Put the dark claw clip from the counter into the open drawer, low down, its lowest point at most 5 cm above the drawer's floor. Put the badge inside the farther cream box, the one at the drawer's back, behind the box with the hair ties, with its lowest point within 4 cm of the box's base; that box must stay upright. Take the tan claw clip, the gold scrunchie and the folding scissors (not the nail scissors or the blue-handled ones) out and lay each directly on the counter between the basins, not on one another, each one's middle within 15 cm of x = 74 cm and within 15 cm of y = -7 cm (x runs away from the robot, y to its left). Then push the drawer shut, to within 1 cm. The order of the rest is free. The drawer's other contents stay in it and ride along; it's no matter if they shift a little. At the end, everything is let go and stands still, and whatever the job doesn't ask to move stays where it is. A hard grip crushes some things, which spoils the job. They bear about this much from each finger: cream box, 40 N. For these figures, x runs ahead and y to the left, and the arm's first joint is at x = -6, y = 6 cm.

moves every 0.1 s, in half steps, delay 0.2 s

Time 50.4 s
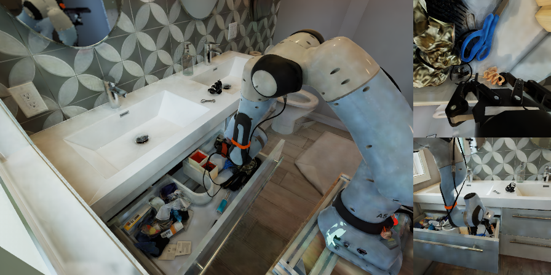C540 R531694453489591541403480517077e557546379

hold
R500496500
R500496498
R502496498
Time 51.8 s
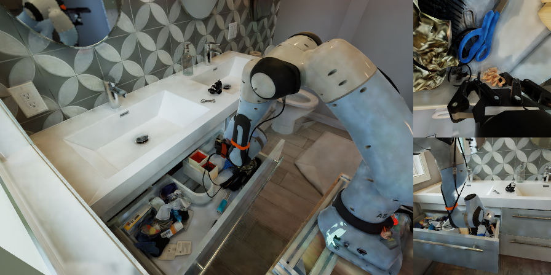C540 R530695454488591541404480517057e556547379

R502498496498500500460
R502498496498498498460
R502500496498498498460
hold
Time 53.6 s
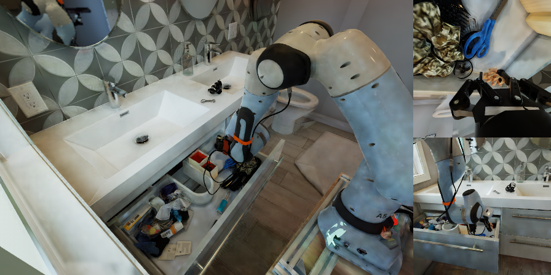C540 R532685450487591540403480516056e560538376

R513490491
R510498499
R508500503
R504498502
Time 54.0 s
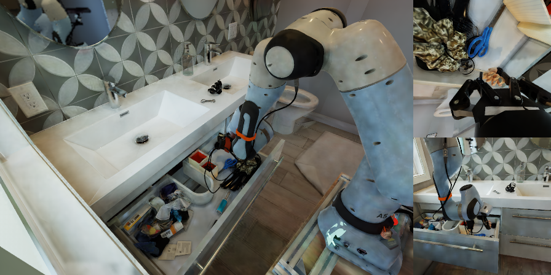C540 R533681447488591539403480516056e562533374

hold
hold
hold
hold
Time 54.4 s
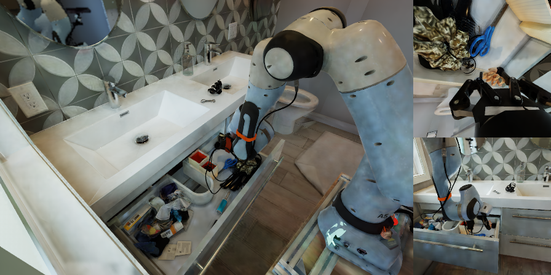C540 R534681447489591540403481516056e561533373

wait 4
R506470505498500504490
R509438505493500505490
R516396516489496507490
R518364518483492508490
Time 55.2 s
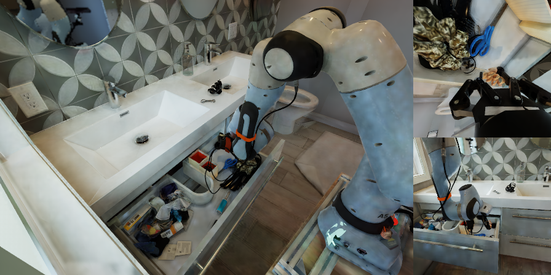C540 R534679448489591540404480517056e564530373

R522342523483486506490
R528330523485484504490
R530318517494474497490
R529314507501464492490
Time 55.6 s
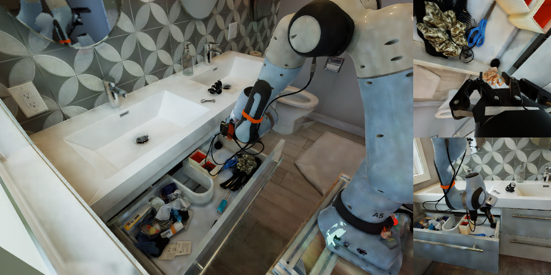C540 R536659454484593533404477518056e581517372

R521330512506442485490
R514346520506422479490
R508386539504412480490
R502428538502430486490
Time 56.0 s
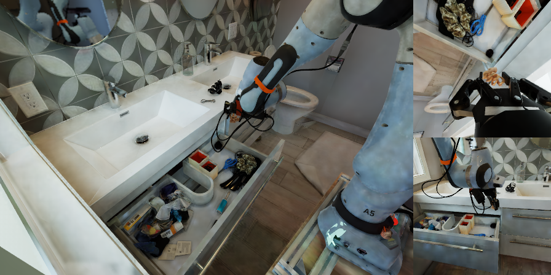C540 R538638457482594530402482497056e595507366

R492452555499426490490
R480470572497414494490
R472474593494400497490
R465482615493392505490
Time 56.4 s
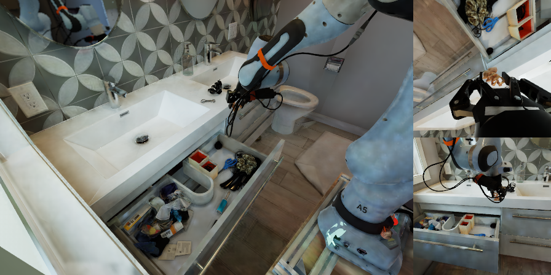C540 R539628462479595522409489461056e602505365

R462490629492390513490
R457502630494394521490
R455510630495400526490
R459516614497418528490
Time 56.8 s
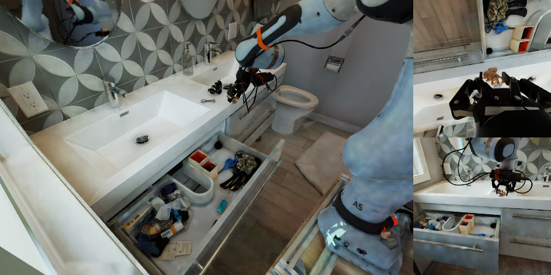C540 R536625475471596505441486420056e605512377

R465520601499434526490
R473520578500454520490
R481518558502468514490
R489510543503480508490
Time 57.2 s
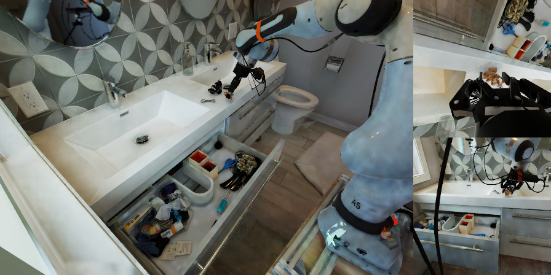C540 R532628486462592490474479406056e607524391

R496500532504488504490
R503496525504492500514
R506498521504494500514
R508498519504494498514
